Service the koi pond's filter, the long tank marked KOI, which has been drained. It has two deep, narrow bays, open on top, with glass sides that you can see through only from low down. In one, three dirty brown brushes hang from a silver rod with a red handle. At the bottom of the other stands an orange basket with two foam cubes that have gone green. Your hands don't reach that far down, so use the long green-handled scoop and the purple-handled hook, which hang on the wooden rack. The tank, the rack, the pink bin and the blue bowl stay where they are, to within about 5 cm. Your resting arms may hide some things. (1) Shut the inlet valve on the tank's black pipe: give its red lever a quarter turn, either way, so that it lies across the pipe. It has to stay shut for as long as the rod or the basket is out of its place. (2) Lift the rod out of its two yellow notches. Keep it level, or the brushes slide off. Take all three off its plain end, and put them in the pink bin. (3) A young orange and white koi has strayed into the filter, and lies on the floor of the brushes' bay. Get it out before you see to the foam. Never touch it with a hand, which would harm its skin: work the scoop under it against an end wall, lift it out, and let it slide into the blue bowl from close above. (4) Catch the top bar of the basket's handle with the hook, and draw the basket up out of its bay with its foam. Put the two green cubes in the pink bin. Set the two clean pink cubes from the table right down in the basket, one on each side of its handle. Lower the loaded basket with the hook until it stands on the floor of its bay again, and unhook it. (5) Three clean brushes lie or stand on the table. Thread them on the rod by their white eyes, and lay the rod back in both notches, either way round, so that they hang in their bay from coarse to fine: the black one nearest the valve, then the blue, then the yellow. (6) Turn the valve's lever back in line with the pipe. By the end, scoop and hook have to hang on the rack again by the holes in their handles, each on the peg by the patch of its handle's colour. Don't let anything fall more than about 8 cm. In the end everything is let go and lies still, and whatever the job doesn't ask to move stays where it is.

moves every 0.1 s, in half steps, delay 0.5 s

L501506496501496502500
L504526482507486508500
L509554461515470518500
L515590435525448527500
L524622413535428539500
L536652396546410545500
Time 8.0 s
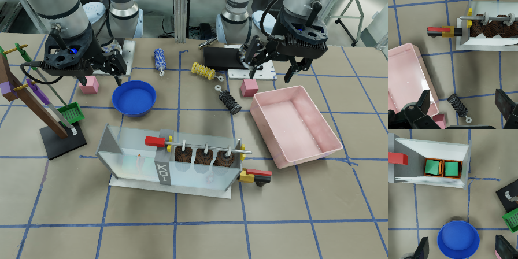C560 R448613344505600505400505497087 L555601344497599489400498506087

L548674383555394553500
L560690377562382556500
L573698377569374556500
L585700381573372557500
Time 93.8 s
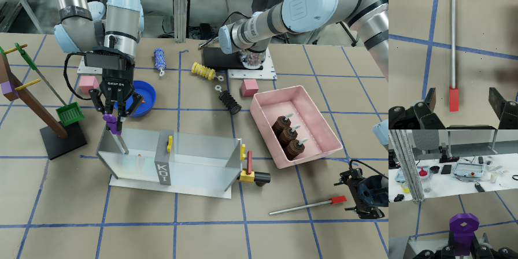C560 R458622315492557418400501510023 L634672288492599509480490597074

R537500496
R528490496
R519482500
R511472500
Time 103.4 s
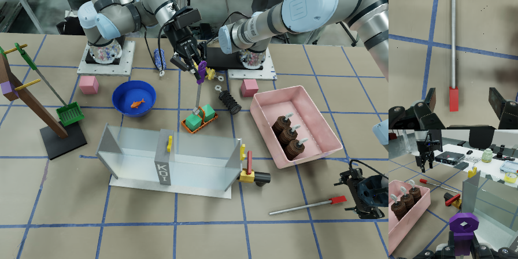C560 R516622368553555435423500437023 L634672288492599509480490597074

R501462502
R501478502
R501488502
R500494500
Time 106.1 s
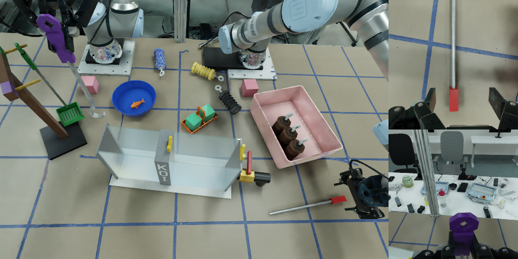C560 R444562321508555417401500490023 L634672288492599509480490597074

hold
hold
hold
L492492507500496500500
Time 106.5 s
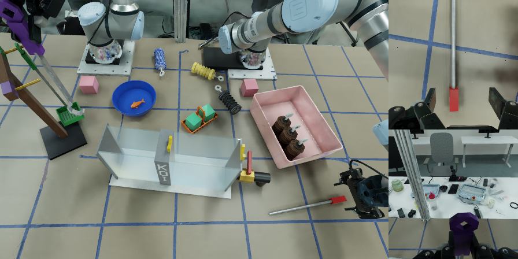C560 R438559320505555416400500493023 L634672288492599509480490597074

L482484515498492501500
L460466535494482502500
L440446551490474501500
L420430568488466502500
L405418580486460503500
L399412587486456503500
L395410588484454503500
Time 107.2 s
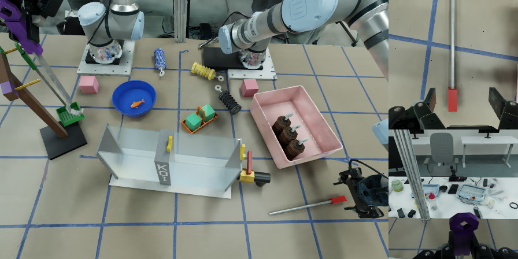C560 R438559320505555416400500493023 L633671289492599509478490597074

L404416583486458503500
L412424576487462505500
L430440561491470503500
L445454547492476503500
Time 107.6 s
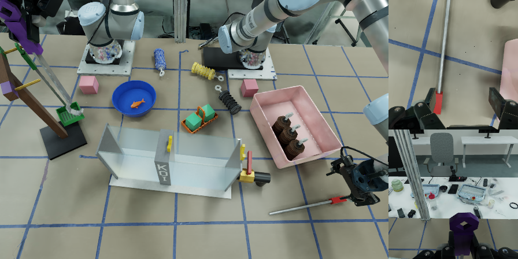C560 R438559320505555416400500493023 L623663297490600503465494593074

L464470530494484502500
L477480519496490501500
L486488509
L493494505
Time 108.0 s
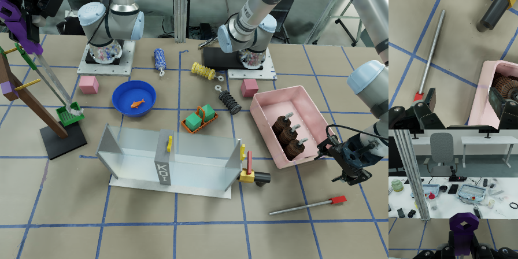C560 R438559320505555416400500493023 L612653307489599495449499586074

L496496501
hold
hold
hold
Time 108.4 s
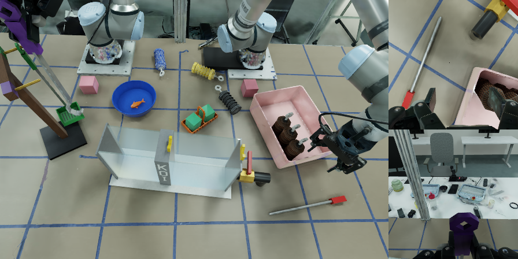C560 R438559320505555416400500493023 L608650310489599493444500583074

L480502505
L435512521
L367530549
L293550588
L318544579
L275558620
L248572663
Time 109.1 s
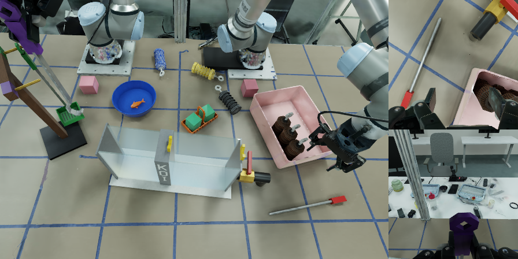C560 R438559320505555416400500493023 L607650311489599492443500582074

L293560641
L273572686
L339554644
L325566685
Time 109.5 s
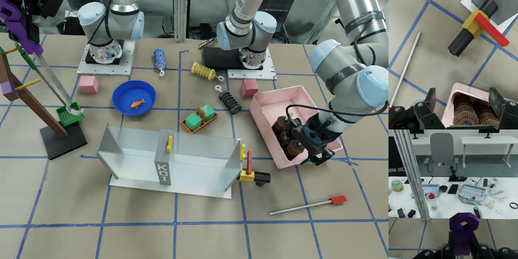C560 R438559320505555416400500493023 L585655319489599492443500582074

L329574717
L365560681
L374564695
L397558683
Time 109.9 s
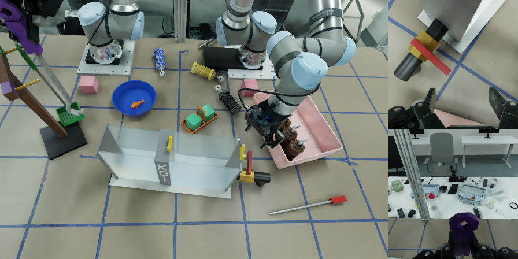C560 R438559320505555416400500493023 L558663338489599492443500582074

L421548655
L448534612
L470522570
L485512537
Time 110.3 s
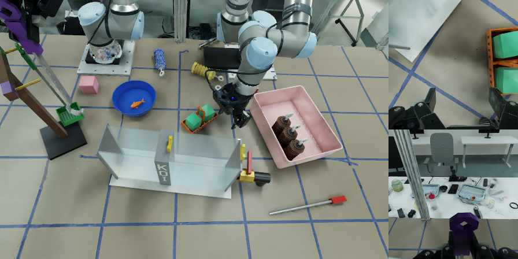C560 R438559320505555416400500493023 L539670361489599492443500582074

L493506517
L496504508
hold
hold
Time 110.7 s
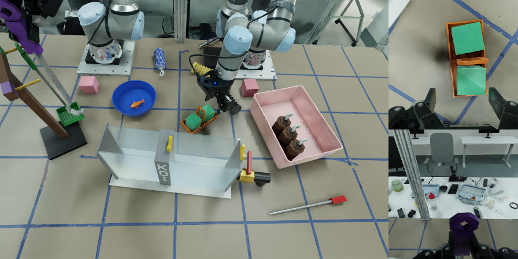C560 R438559320505555416400500493023 L530676378489599492443500582074

hold
hold
hold
L499512498
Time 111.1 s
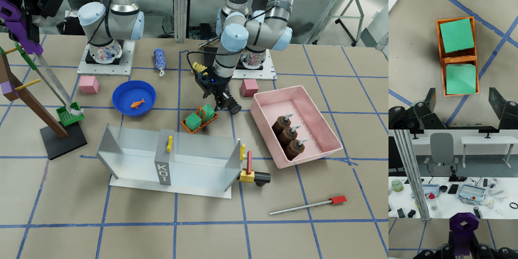C560 R438559320505555416400500493023 L529677380489599492443500582074

L497524497
L495528498
L494536496
L492540496
L492542496
L492544496
L492546496
L495540498
